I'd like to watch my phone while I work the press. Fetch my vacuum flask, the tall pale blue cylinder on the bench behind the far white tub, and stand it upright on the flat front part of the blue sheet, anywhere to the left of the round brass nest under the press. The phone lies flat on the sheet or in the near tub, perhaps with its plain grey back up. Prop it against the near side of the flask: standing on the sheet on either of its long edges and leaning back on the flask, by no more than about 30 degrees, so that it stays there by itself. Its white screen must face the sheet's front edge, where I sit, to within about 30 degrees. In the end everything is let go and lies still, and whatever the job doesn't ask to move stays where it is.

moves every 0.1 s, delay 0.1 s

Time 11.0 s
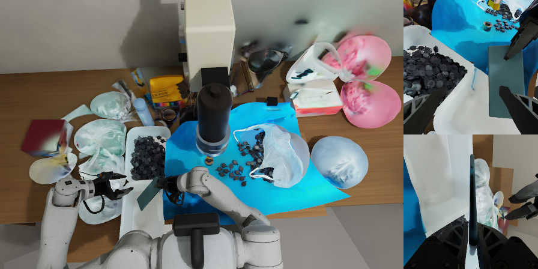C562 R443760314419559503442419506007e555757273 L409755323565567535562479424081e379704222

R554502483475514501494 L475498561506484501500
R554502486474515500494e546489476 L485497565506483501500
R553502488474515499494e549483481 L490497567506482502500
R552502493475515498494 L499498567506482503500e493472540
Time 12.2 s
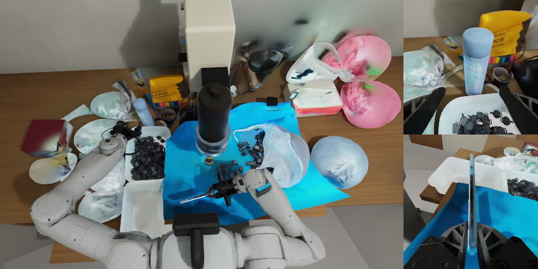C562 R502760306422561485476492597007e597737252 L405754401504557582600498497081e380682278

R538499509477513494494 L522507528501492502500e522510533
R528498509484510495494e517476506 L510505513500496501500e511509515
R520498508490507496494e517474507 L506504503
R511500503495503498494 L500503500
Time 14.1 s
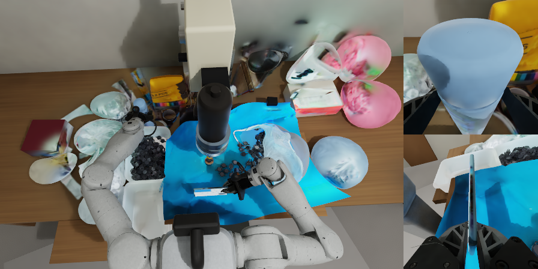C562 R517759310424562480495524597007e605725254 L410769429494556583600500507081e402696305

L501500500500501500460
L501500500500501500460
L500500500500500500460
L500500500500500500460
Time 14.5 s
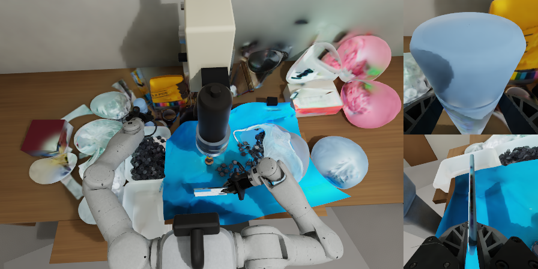C562 R517759310424562480495524597007e605725254 L410770429495556583600500507066e403696305

L500500500500500500460
L500500500500500500460
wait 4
L500490500
L500480500
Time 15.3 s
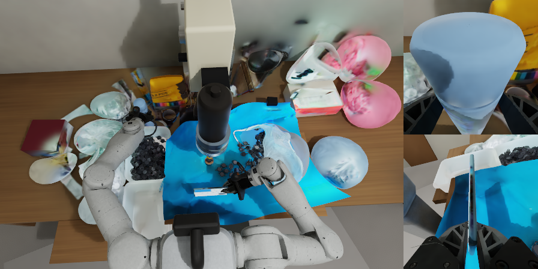C562 R517759310424562480495524597007e605725254 L410770429495556582600500506066e402696305

L499458502
L497440505
L501428501503502499490
L505425494503504499490e476479479
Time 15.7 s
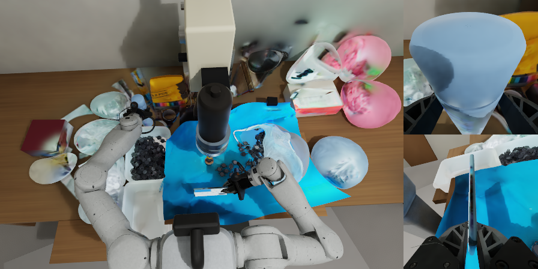C562 R517759310424562480495524597007e605725254 L411757428495558581600500505066e398689302

L515439477503510500490e468486469
L524454463504515498490
L530477450501518499490
L529485448502519499490
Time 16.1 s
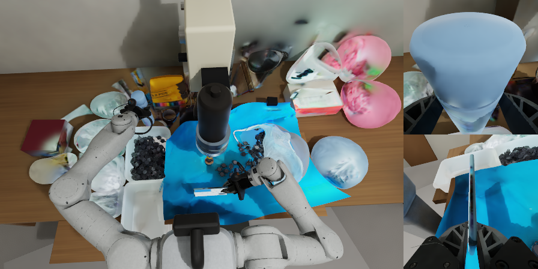C562 R517759310424562480495524597007e605725254 L420738416510557581599500488066e387683290

L531492446502520499490e475508460
L530494446501519499490e478512461
L531494446501519498490
L532496445501520499490
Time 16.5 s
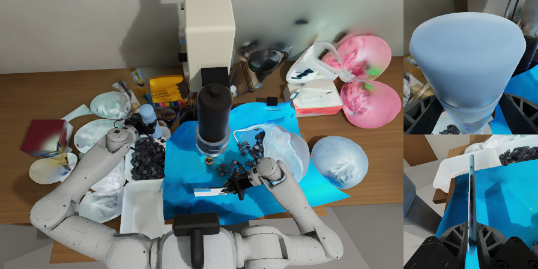C562 R517759310424562480495524597007e605725254 L434737394533557575592500460066e378685274

L532495446501520499490
L532494446501520499490
L532494446501519499490
L532495446501519499490
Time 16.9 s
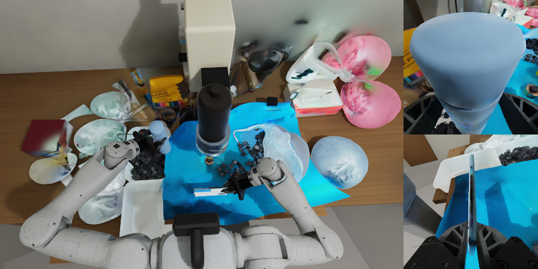C562 R517759310424562480495524597007e605725254 L449737372554557562576499435066e374686263

L533495446501520499490
L533495446501520499490
L533494446502520499490
L533495446501520499490
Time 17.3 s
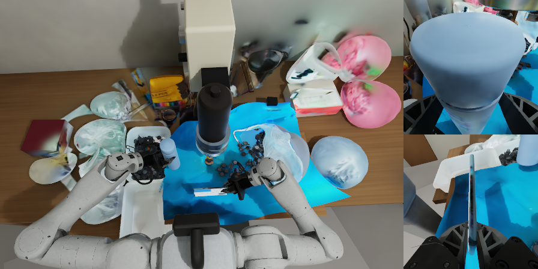C562 R517759310424562480495524597007e605725254 L463737349570557544554499416066e373688255

L532501449501519499490
L531506451501519499490
L520517468500512499490
L510525484500505499490e501509504
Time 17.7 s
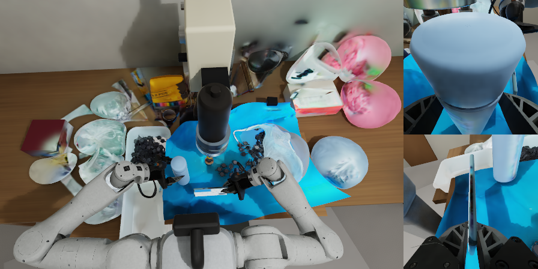C562 R517759310424562480495524597007e605725254 L476739330579556525530500405066e373688253

L503521495e500509503
L502515496
L502507497
hold
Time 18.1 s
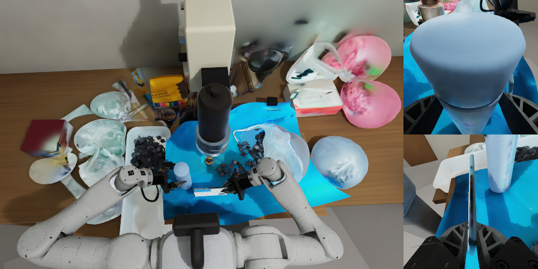C562 R517759310424562480495524597007e605725254 L477747327579556523528500404066e373690255

L502497500
L502497500
L502498500
L502498500
L501498500
hold
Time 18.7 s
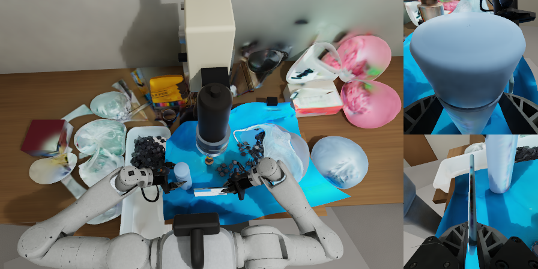C562 R517759310424562480495524597007e605725254 L477747327580556523528500404066e373691255

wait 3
L500500500500501500517
L500500500500500500517
R494502500e506489506 L499500501500500501515
R489504501e506489509 L498502500
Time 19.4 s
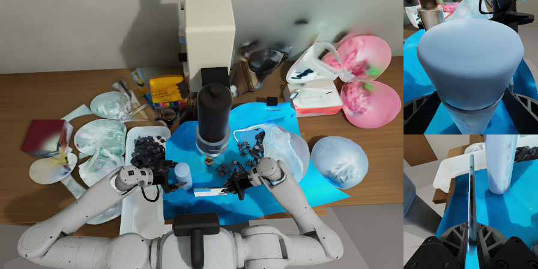C562 R516759310424562481495524597007e605725255 L478746327580555523527500404080e373690254

R480509500 L492497498
R471511502 L486493497
R460512503 L473484495
R456513504 L464477493
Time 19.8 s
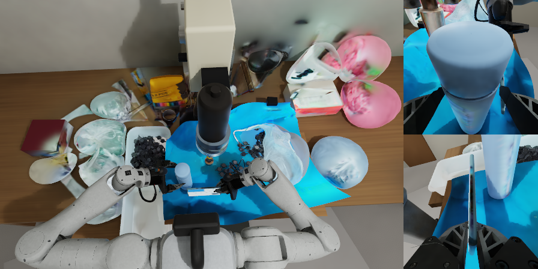C562 R507763311425563481496524597007e603727260 L474743326580556521526499403081e373690250

R459512503e480522522 L459473494
R464511503e482517519 L459473494
R475508502 L467480497
R482505501 L476486499
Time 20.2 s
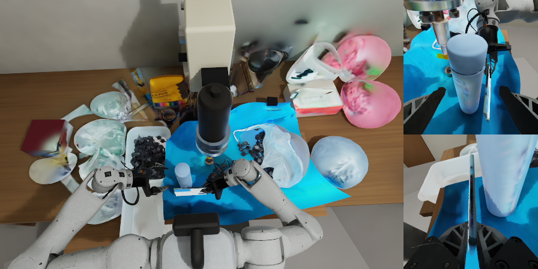C562 R492768312424562481495524597007e595736267 L460733321580556521526499403081e374688237

R492503502 L488494499
R497501500 L495499501
hold
hold
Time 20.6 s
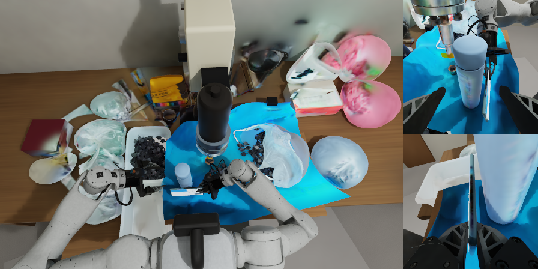C562 R488769312424562480495524597007e593738269 L456731321580556522527500404081e374688233

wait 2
R496509503
R492519506
R493519505
R497515504
R499508503
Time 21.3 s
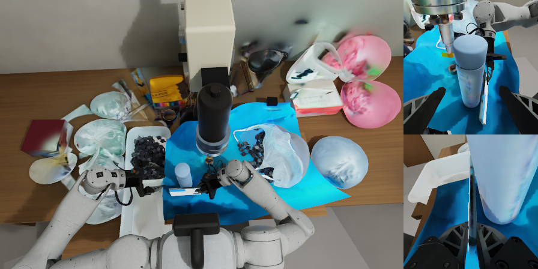C562 R486775314424562480495524597007e590740269 L456731321580556522527500404081e374688233

R500503501
hold
hold
R501500501500500500522
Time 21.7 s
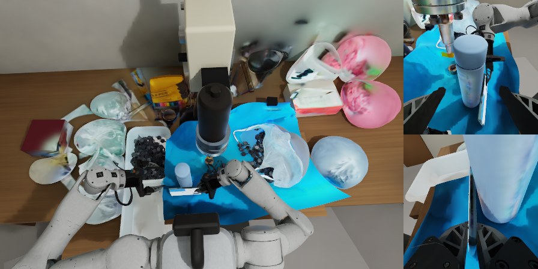C562 R486777314424562480495524597007e590741270 L456731321580556522527500404081e374688233

R501500501500500500522
R501500500500500500516
hold
hold
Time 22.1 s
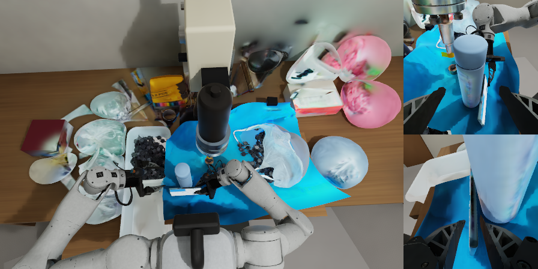C562 R486777314424562480495524597027e590741270 L456731321580556522527500404081e374688233

hold
R508493502
R516487504
R528477506
R537470505
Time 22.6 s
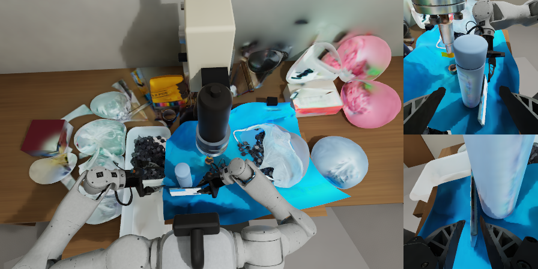C562 R490773315424562480494525597027e593738269 L456731321580556522527500404081e374688233

R532474502
R523482498
R511491497
R504498499e505492500
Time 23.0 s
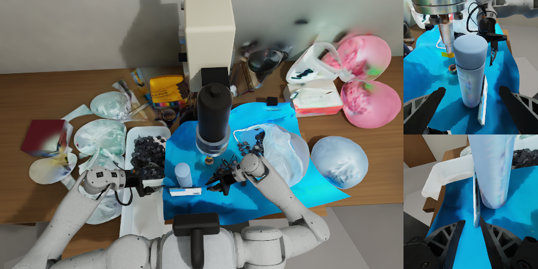C562 R501764316424562480495524597027e600731267 L456731321580556522527500404081e374688233

Re503495501
hold
hold
hold
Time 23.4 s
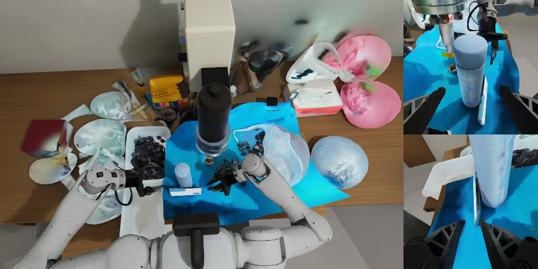C562 R502763316424562480495524597027e601729267 L456731321580556522527500404081e374688233

hold
hold
hold
hold
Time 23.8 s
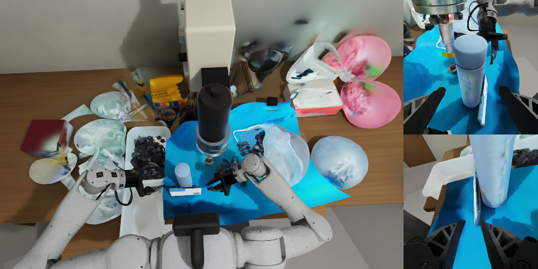C562 R502763316424562480495524597027e601729267 L456731321580556522527500404081e374688233

hold
hold
hold
hold
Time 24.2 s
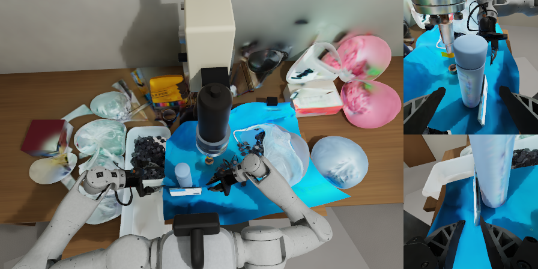C562 R502763316424562480495524597027e601729267 L456731321580556522527500404081e374688233

hold
hold
hold
hold
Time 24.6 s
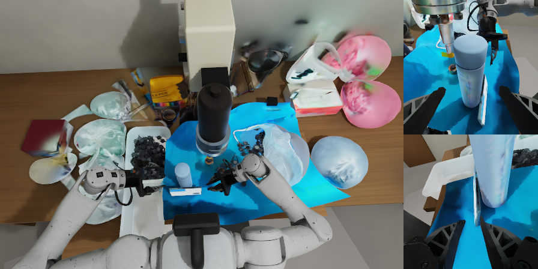C562 R502763316424562480495524597027e601729267 L456731321580556522527500404081e374688233

done
